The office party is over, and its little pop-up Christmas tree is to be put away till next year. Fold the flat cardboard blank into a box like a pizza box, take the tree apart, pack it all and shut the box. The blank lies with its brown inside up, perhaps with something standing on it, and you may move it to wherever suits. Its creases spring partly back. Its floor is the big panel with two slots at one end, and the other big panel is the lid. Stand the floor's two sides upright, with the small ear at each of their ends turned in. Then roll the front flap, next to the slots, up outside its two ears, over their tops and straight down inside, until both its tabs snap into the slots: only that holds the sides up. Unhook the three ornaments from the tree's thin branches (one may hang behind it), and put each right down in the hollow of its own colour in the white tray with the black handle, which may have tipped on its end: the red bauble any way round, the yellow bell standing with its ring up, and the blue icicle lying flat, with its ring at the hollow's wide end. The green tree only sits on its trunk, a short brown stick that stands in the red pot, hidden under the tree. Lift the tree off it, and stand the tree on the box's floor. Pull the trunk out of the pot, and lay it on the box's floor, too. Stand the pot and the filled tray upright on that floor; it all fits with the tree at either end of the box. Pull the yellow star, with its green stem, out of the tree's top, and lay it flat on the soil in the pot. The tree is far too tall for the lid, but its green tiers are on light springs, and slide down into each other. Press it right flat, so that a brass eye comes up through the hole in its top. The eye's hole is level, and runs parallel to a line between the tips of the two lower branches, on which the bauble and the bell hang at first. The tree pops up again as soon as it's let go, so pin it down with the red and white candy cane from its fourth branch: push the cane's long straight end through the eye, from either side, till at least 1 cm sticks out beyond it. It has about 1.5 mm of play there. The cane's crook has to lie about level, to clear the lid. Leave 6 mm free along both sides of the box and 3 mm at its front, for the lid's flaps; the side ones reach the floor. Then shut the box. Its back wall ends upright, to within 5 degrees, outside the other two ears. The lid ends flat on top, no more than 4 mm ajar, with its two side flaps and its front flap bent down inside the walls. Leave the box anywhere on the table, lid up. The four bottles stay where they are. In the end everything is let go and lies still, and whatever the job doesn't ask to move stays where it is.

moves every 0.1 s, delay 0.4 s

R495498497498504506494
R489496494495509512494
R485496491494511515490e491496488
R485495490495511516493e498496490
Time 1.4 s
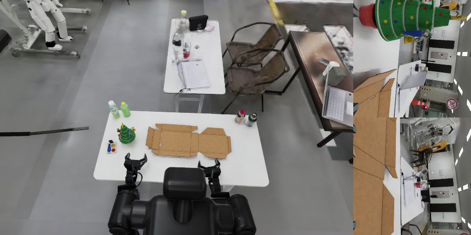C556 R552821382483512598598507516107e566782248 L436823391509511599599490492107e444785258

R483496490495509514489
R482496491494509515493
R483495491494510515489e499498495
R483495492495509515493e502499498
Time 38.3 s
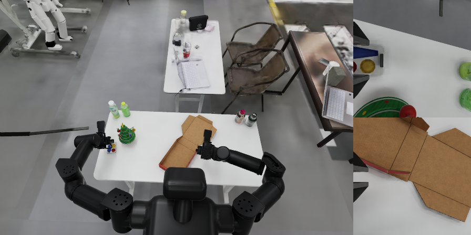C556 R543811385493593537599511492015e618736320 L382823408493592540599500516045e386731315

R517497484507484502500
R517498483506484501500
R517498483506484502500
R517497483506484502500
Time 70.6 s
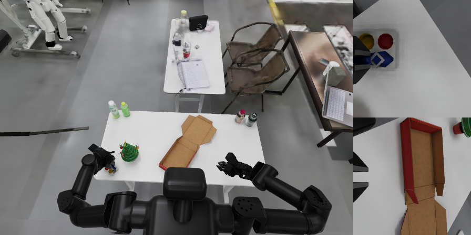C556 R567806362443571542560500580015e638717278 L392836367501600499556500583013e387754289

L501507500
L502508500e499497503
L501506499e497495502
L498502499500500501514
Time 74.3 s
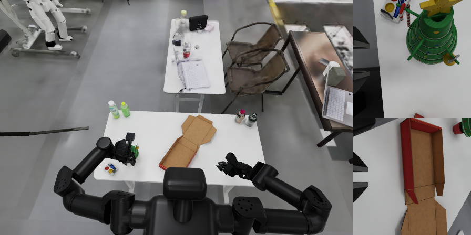C556 R567806362443571542560500580015e638717278 L434799360499600498598500480035e385737307

L518494533501519500505
L513496535501519500505
L501501534500518500505e515435534
L487500540502522501500e511435526
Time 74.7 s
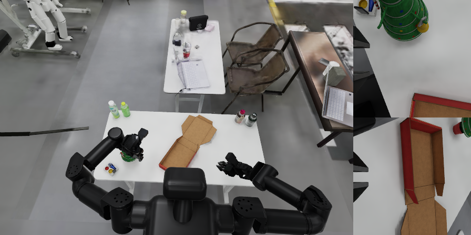C556 R567806362443571542560500580015e638717278 L444796369499600499588500453035e393735322

L476502542501525502500e507444517
L470501541501526502500e504449511
L468499540501526502500e502452507
L472494534500522502500e502458505
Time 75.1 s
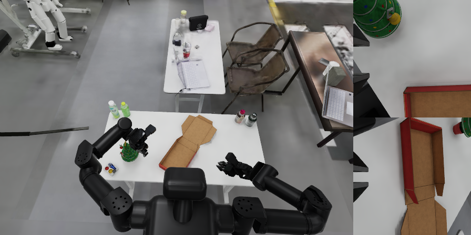C556 R567806362443571542560500580015e638717278 L448798377501600499578499438041e400727332

L475493528500521502500e501462503
L479493522500518502500e501469501
L483496513500513502500e500479500
L490500507500507501500
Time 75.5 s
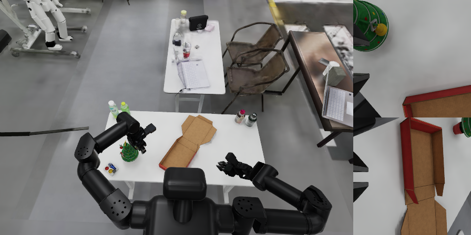C556 R567806362443571542560500580015e638717278 L443801385501600500567500426041e401717335

L494502505500505500500
L495502505500504501500
L495502505500504501500
L496501505500504500500
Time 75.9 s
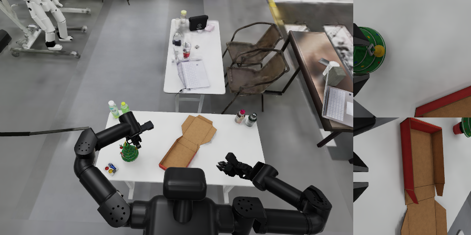C556 R567806362443571542560500580015e638717278 L437800391500600500553500415041e401709335

L498500503
hold
hold
hold
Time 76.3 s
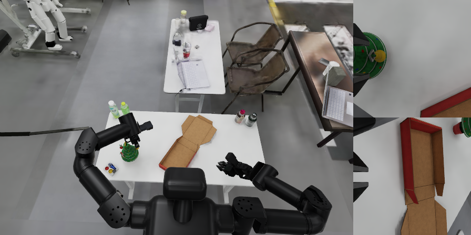C556 R567806362443571542560500580015e638717278 L435801393499600500548500412041e401708335

L499510502
L498518502500499500500
L497520499
L499516499
L500513499
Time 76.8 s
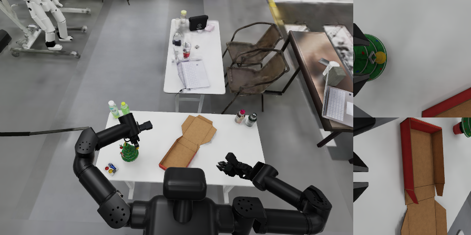C556 R567806362443571542560500580015e638717278 L435802394500600500547501412041e401708336

L500511499
L500510499500499500500
L500509500
L501509500
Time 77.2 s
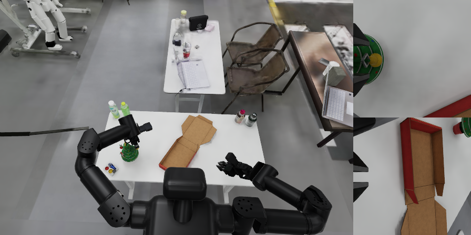C556 R567806362443571542560500580015e638717278 L434808394499600500549500413041e402711336

L502508500
L502507499
L501504500500500500470
L501501500500500500470
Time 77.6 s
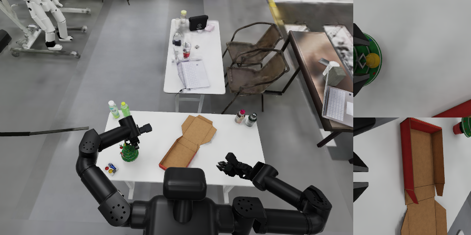C556 R567806362443571542560500580015e638717278 L433812394499600500549500413041e402713337

L501500500500501500479
L502500500500501500489
L501501500500500500489
L501500500500500500489
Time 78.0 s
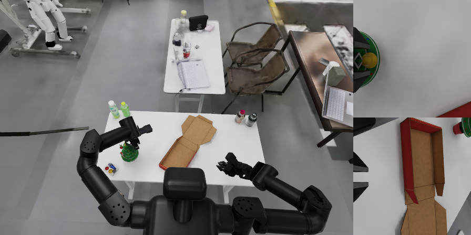C556 R567806362443571542560500580015e638717278 L433813394499600500550500413023e402714337

hold
hold
hold
hold
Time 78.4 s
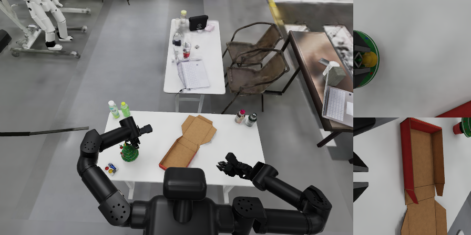C556 R567806362443571542560500580015e638717278 L434813394499600500549500413023e403714337

L500498500
L501495500
L503495502
L505496503
L507497504
L508497506
L510497507
L512497507
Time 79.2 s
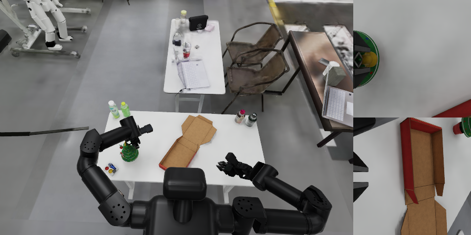C556 R567806362443571542560500580015e638717278 L435812394499600500549500413023e403713338

L517496505500495500490
L520494503500490500490
L521494491500486499490
L520495479500483499490
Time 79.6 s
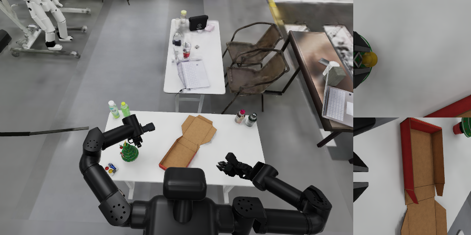C556 R567806362443571542560500580015e638717278 L439811397499600500549501413023e406714340

L516496472500481499490
L513497472500481499490e489508491
L504499469499480499490e481499486
L493499468500478501490
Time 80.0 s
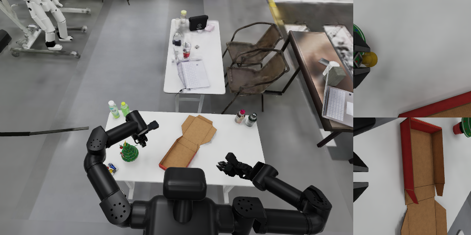C556 R567806362443571542560500580015e638717278 L447808393498600500565501424023e409717341

L483501469500479501490
L481503469499481500490
L480503469499481500490
L480503469499481501490
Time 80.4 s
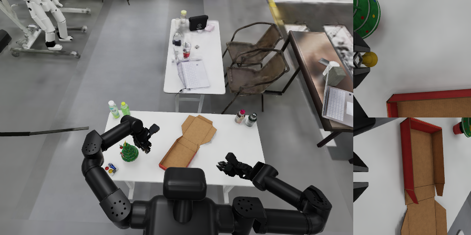C556 R567806362443571542560500580015e638717278 L451807381500600500583500445023e402720336

L479504470499481500490
L478504471499481500490
L473503476500480500490
L471503481500481500490
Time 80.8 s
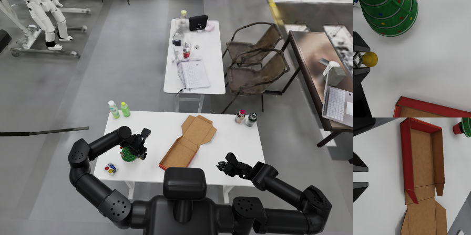C556 R567806362443571542560500580015e638717278 L443807369499600500595501470023e390720324

L467503486499480500490
L466503490499480500490
L465503493499480501490
L465503492499481501490
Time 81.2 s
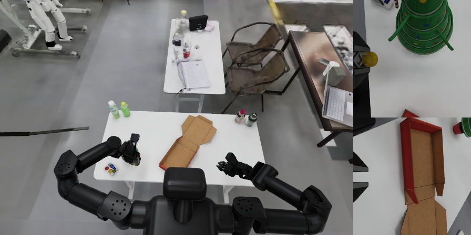C556 R567806362443571542560500580015e638717278 L434808361500600500600500497023e382719310

L465505493500480500490
L465507494500480500490
L467512496499480500490
L469515498499480500490
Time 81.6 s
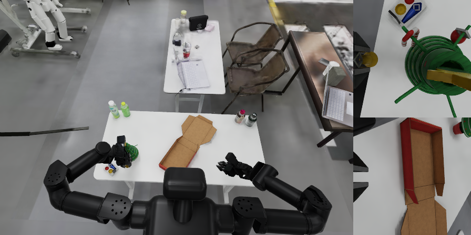C556 R567806362443571542560500580015e638717278 L421808358500600500597500524023e377718299

L470519499499480500490
L471521500500481500490
L482514498499489501490
L484512497499490501490
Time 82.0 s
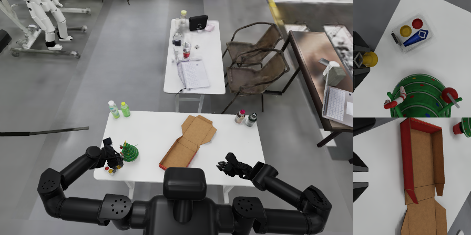C556 R567806362443571542560500580015e638717278 L408812358500600500586500550023e375717293

L483513500500488500490
L482514499499488500490
L490508499499493500490
L493507500500494500490
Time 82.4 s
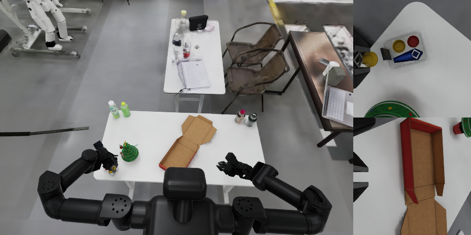C556 R567806362443571542560500580015e638717278 L400818359500600500575500566023e375718292

L492507500500493500490
L491508499499494500490
L492507500500495500490
L493506500500495500490
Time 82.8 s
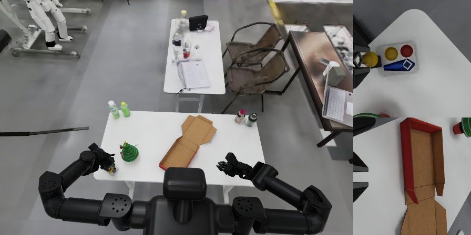C556 R567806362443571542560500580015e638717278 L395822360500600500566500575023e375719292

L493506499499495500490
L493506499499496501490
L494505499500496501490
L497503499
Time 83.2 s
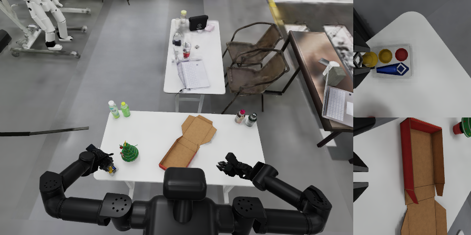C556 R567806362443571542560500580015e638717278 L392824360501600500560500580023e375719292

L499501499
L499501499
hold
hold
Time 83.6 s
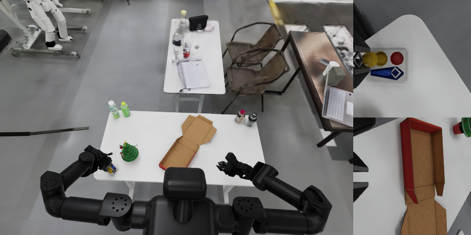C556 R567806362443571542560500580015e638717278 L390826360500600500556500583023e376719293

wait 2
L500510499
L501518499
L502518498
L501515499
L501512500
L501510499
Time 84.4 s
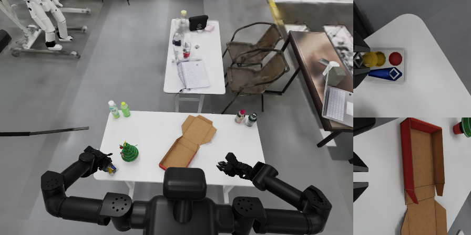C556 R567806362443571542560500580015e638717278 L390829360500600500555500583023e376720294

L501509500
L500506500
L500505500
L500506500
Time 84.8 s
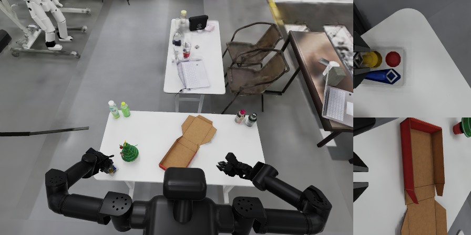C556 R567806362443571542560500580015e638717278 L391834360500600500555500583023e377722297

L500508500
L500506500
L500503500500500500514
L501501500500500500510
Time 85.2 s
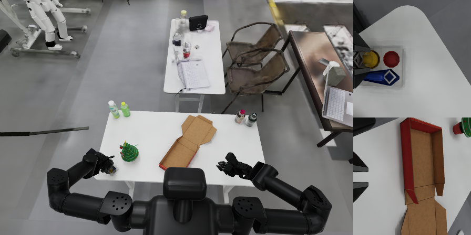C556 R567806362443571542560500580015e638717278 L390836360500600500555500583023e377723298

L501500500500500500507
hold
hold
hold
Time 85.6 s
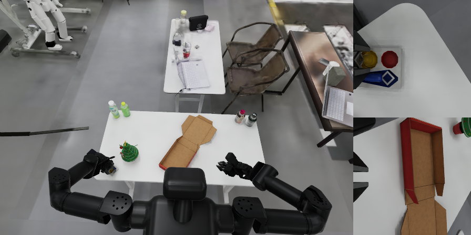C556 R567806362443571542560500580015e638717278 L390838360500600500555500583032e377723299

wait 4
L500488500
L500477500
L499462511501498500500
L500453519501497500500
L501452532502496499500
L502455539502496499500
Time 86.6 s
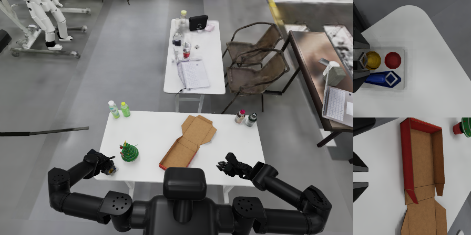C556 R567806362443571542560500580015e638717278 L391834359500600498556501583032e377722297

L502457544502496500507
L504457546502496500507
L511462546502495500508
L519466546502495500500
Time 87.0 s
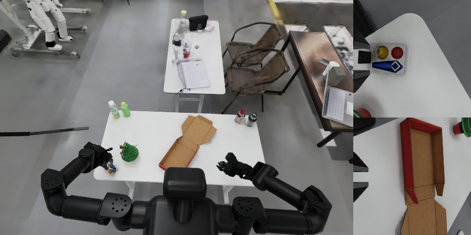C556 R567806362443571542560500580015e638717278 L391817368500600497551502586032e377719297

L522481532502497500505
L519493519
L515500508
L513500507500499500500
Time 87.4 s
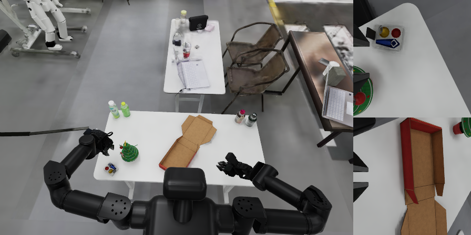C556 R567806362443571542560500580015e638717278 L396802385501600498545502589041e379718305

L510500506e503508505
L508500505e502509503
L508502503
L507501503
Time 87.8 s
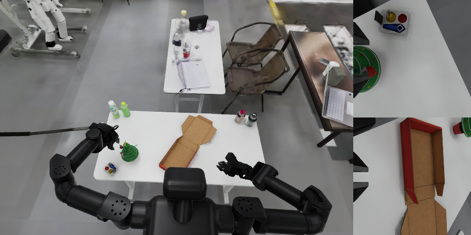C556 R567806362443571542560500580015e638717278 L403801390500600499543500590044e382719311

L507500504500499500500
L506500504
L504500502
hold
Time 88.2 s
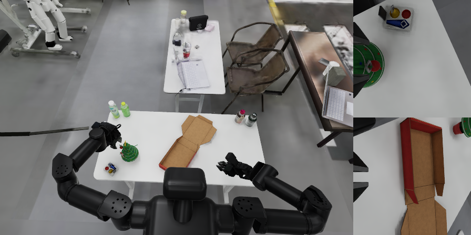C556 R567806362443571542560500580015e638717278 L406801392500600499542500591044e383721312

hold
hold
L502509501
L504517501500501500500
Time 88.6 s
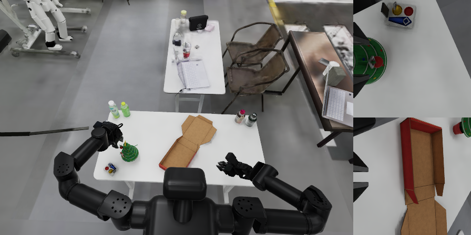C556 R567806362443571542560500580015e638717278 L408801393500600499542500591044e383721314

L504519500
L502516500
L500514500
L500512500
L500510500500501500500e502510499
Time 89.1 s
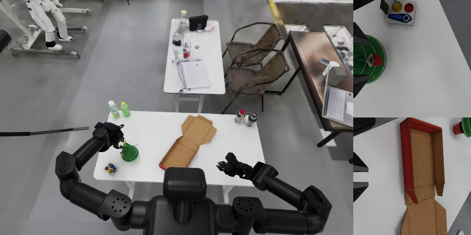C556 R567806362443571542560500580015e638717278 L409806393501600499542500591044e384722315

L500506500e501510498
L500506499
L499507499
L499508500
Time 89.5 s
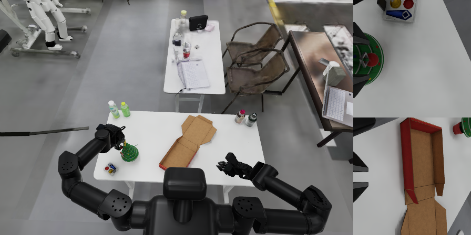C556 R567806362443571542560500580015e638717278 L409810393500600500543500590044e385724316

L500507500
L500504500500500500467
L500501500500500500467
L499501500500500501477
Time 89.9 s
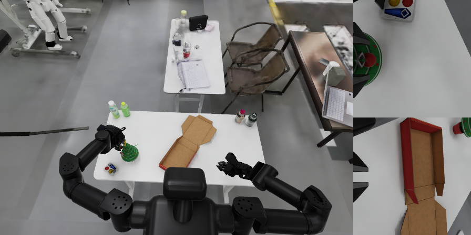C556 R567806362443571542560500580015e638717278 L409812393501600499543500590044e385727315

L499501500500500501489
L500500500500501500489
L500500500500500500489
hold
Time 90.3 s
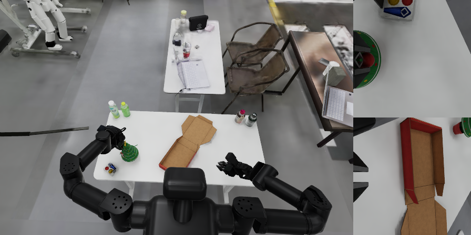C556 R567806362443571542560500580015e638717278 L409813393500600499543500590023e386727316

hold
hold
hold
hold
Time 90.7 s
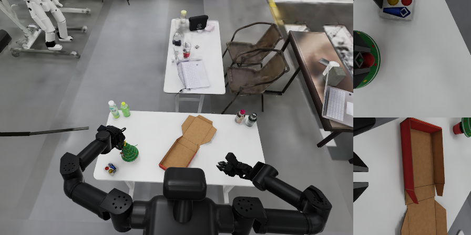C556 R567806362443571542560500580015e638717278 L409814393500600499543501590023e386727316

hold
L500497500
L500495500
L496495502
L493496503
L490496504
L490496505
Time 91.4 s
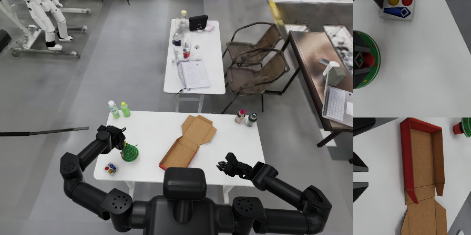C556 R567806362443571542560500580015e638717278 L410813393500600499543501590023e386727316

L487495507e501505500
L487495508e502506500
L484497505500498499490
L480498502500496500490
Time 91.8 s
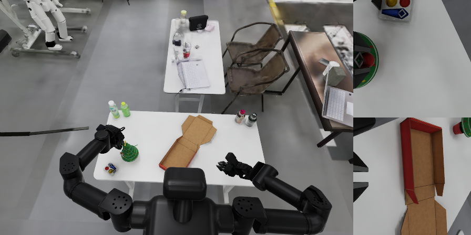C556 R567806362443571542560500580015e638717278 L406812394500600499543501590023e386727316

L479504490504496498490
L480510477508498495490
L482511474506499496490
L485511473505499496490
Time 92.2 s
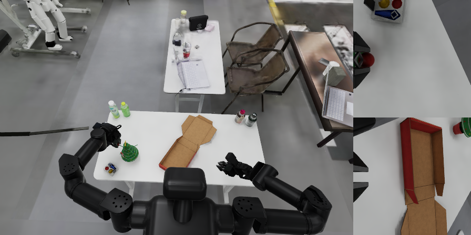C556 R567806362443571542560500580015e638717278 L401811396500600499541501591023e385728314

L487513471508500495490
L482514467507499496490
L483515466507499496490
L485514469508500495490
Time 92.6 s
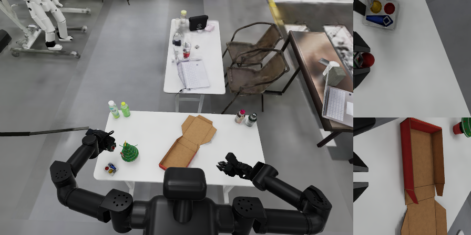C556 R567806362443571542560500580015e638717278 L395814389508599510540487591023e380725304

L484514468506500496490
L488509479503500498490
L491507483503500498490
L492506486504500497490
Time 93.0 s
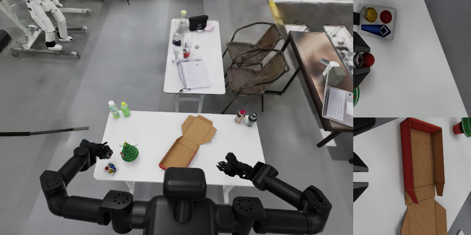C556 R567806362443571542560500580015e638717278 L389819378516596523538472588023e376721294

L490508483503499498490
L492506487
L493504489502500499490
L495503492
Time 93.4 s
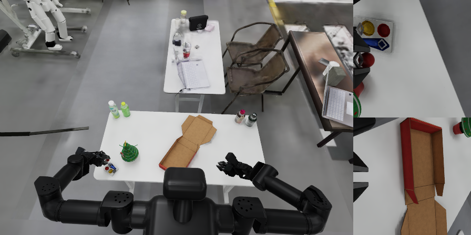C556 R567806362443571542560500580015e638717278 L386822371520594529537465586023e375718288

L493504491501499499490
L495503492502499499490
L494503492
L495502493501500500490
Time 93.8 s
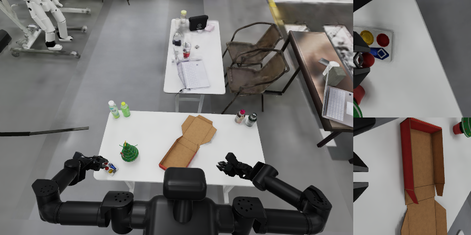C556 R567806362443571542560500580015e638717278 L384824367522592532536462585023e374717286

L496501497
L496500498
L498500499
hold
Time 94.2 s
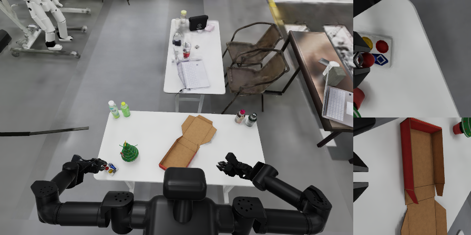C556 R567806362443571542560500580015e638717278 L383825364524591534535459584023e374716285

hold
L498499500
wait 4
L500510500
L501518499
L503520498499501499490
L503516498
L502514499
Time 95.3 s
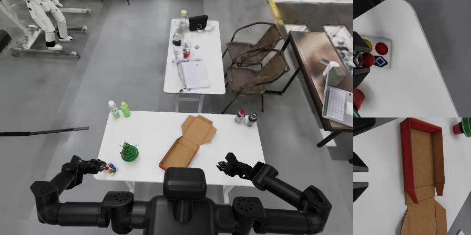C556 R567806362443571542560500580015e638717278 L382826364523591535535459584023e374717285

L502512499
L502510499
L501507500
L501507500
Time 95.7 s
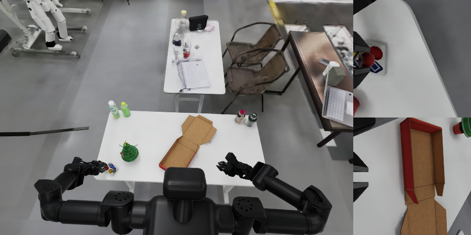C556 R567806362443571542560500580015e638717278 L382833364524591535535459584023e375720287

L502507500
L503509499
L502507499
L501504499500501500514
